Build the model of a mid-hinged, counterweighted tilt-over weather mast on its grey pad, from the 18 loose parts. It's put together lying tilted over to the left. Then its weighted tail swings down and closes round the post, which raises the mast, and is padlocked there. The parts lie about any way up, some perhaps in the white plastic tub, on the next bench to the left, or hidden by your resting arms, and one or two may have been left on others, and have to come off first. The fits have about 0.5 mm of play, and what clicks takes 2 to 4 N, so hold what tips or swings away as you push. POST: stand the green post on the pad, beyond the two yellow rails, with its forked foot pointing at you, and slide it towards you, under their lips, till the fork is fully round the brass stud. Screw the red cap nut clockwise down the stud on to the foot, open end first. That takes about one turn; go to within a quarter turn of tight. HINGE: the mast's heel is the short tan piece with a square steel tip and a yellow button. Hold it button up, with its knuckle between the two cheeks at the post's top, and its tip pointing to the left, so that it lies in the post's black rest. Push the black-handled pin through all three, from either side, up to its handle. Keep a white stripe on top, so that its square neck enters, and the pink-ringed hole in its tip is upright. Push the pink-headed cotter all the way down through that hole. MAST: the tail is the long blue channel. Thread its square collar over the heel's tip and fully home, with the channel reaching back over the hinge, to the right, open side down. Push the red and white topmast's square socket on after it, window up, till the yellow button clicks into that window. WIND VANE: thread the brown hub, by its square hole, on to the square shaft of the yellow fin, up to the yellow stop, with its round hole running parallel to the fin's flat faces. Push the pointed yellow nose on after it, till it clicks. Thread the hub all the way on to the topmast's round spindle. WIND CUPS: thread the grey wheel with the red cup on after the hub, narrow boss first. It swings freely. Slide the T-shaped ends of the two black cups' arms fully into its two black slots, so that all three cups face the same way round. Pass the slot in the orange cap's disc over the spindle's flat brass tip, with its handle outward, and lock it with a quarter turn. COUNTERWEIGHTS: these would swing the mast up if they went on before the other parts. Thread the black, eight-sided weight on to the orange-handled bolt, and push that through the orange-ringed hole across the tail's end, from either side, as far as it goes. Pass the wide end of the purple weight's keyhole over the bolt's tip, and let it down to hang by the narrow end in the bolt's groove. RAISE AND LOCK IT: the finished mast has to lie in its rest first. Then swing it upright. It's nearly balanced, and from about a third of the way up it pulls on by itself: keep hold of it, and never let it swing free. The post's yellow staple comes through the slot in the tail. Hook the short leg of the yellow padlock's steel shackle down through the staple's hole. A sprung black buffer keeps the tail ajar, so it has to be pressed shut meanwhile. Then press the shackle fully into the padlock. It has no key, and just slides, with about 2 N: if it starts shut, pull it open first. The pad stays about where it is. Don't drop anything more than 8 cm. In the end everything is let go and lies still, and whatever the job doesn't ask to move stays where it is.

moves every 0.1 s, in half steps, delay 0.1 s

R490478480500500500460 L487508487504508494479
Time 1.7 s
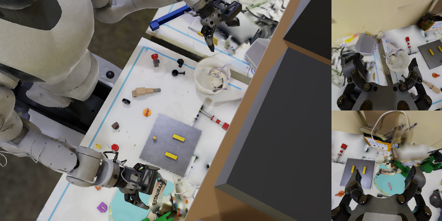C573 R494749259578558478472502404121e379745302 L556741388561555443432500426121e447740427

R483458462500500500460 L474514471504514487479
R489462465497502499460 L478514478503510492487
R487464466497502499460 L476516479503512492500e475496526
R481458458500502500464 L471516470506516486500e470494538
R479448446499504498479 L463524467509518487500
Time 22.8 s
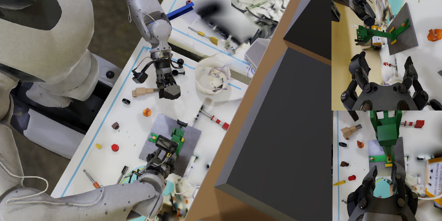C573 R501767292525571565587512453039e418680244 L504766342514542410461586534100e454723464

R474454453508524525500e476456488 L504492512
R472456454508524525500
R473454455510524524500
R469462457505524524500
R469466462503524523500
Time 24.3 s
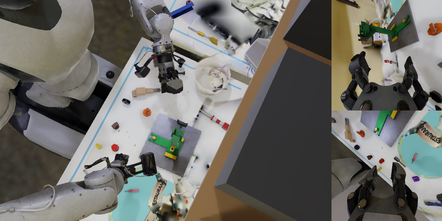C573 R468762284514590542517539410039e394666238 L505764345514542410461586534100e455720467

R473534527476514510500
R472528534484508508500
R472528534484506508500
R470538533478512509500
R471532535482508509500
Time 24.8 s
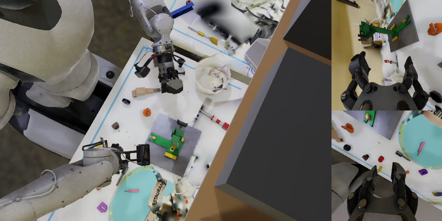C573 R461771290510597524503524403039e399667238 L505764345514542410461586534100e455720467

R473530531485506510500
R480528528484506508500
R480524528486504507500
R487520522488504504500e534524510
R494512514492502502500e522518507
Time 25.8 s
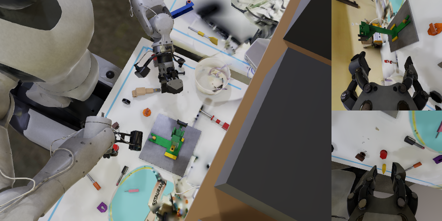C573 R451781300500600504492504400039e415674242 L505764345514542410461586534100e455720467

R499506507494502501500e529494512
R501506506494504501500e532490515
R505502497
R509500495
R510498493
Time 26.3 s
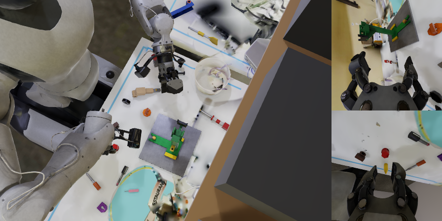C573 R449783303498600502491501400039e419675244 L505764345514542410461586534100e455720467

R510498493
R511498495
R511498495
R507498496
R504498498
hold
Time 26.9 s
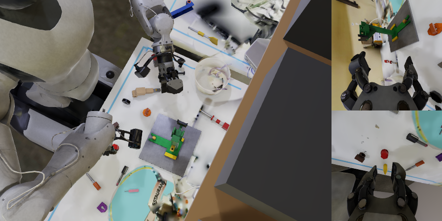C573 R450783302499600501490501400039e420675244 L505764345514542410461586534100e455720467

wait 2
R502514499500510500500
R503528501500520500500
R496542502501524502500
R495542503501524502500e502536504
R494532501501518502500e508518507
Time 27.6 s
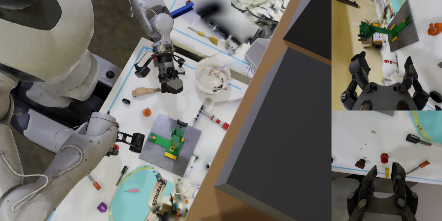C573 R451788302500600500477501403039e419681244 L505764345514542410461586534100e455720467

R496526500499506503500
R496526502
R496524504
R495520503501502502500
R496514502e523484511
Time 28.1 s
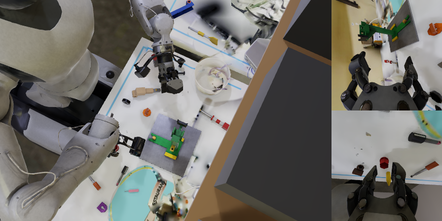C573 R451794302499600500471500404039e421684246 L505764345514542410461586534100e455720467

R498514501e531478513
R503512496
R499514498
R498512501
R496508502500500500461e518486509
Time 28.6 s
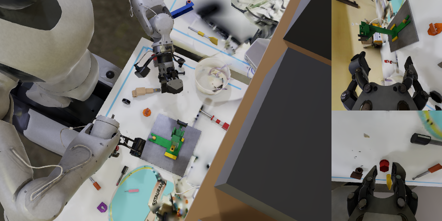C573 R451797302499600500470500405039e425682248 L505764345514542410461586534100e455720467

R498504501502500499461e517484507
R499500498500498500475
R499500498500498500476
R498500501500498500476
hold
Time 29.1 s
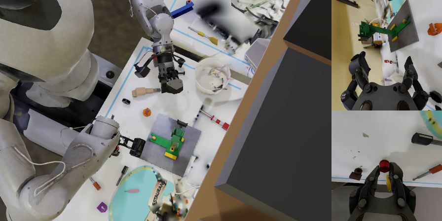C573 R451798302499600501470500404024e427680249 L505764345514542410461586534100e455720467

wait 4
R503470501500498500490
R504440500500496500490
R518446500499480498490
R525466501499468498490e542430530
R528482502499462498490e552436541
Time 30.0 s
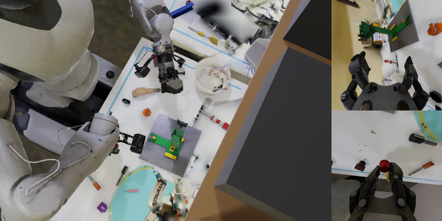C573 R452789303499600502480501402024e428672250 L505764345514542410461586534100e455720467

R529486496497460499490
R529490496497462499490
R530490498497462499490
R529492499497462499490
R528492497496462497490
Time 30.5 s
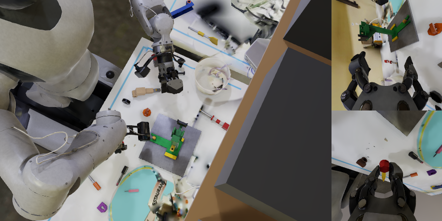C573 R458786304498600501515502401024e438661259 L505764345514542410461586534100e455720467

R526494498497462499490
R526494498499462498490
R526496498499462498490e511488517
R521496498497462499490e510492515
R523496502499464498490
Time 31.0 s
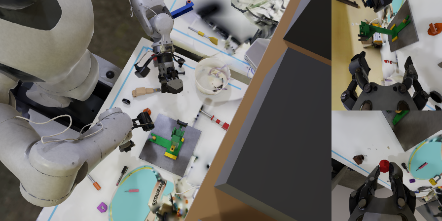C573 R463785305498600500549501413024e443656266 L505764345514542410461586534100e455720467

R523496502499464498490
R523498497497462499490
R521498498497462499490
R521498498499464498490
R519498497500464500490e505498509
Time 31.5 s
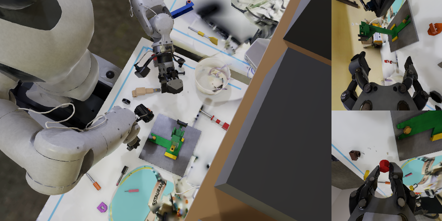C573 R468784306499600500576501435024e446653271 L505764345514542410461586534100e455720467

R521500498497462499490e506500508
R521500501499464498490
R518502504500462500490
R518500500500462500490
R520500499499464498490
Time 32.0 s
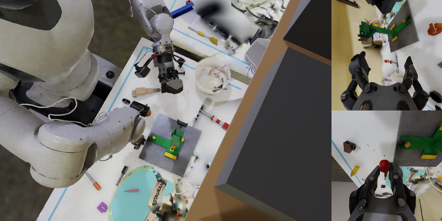C573 R471784306498600500594502466024e448653274 L505764345514542410461586534100e455720467

R520500499499464498490
R519500502499462498490
R521498501499462498490e504504503
R520498499499464498490e502506499
R520500503502466499490
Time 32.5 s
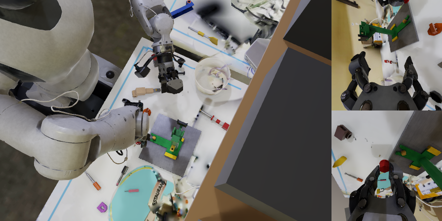C573 R475784306499600499600501501024e449652278 L505764345514542410461586534100e455720467

R518500504500464500490
R517500503499462498490
R517500503499462498490
R519498502500464500490
R520498503500464500490e502506499
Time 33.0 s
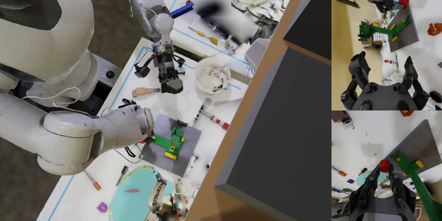C573 R479784307499600499594501535024e451652280 L505764345514542410461586534100e455720467

R519498502499464498490e501508497
R517498507502464499490
R518498504500464500490
R518498504499464498490
R518498504499462498490
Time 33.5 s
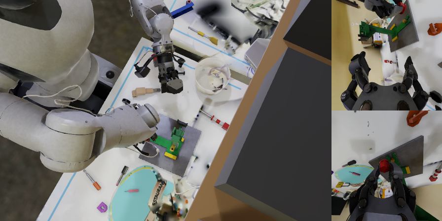C573 R483783308500600499576501565024e451653282 L505764345514542410461586534100e455720467

R518498504500462500490
R521498503499464498490e504502507
R521498503501464497490e503502505
R517498507502464499490
R516498505500462500490
